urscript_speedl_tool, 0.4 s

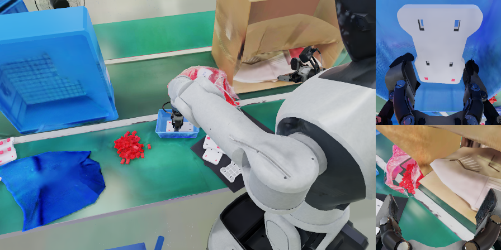R 420 761 860, -77 24 59, 61 1 79, 120. L -52 958 692, -12 99 1, -1 1 -100, 71. Camera 976, 0 81 59, 100 0 0

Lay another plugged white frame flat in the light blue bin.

speedl(in_tool([0.000, 0.000, 0.000, 0.00, 0.00, 0.00]), a=5) # right
rq_move(0) # right
speedl(in_tool([0.001, 0.000, -0.003, 0.00, -0.01, -0.02]), a=5) # left
rq_move(73) # left
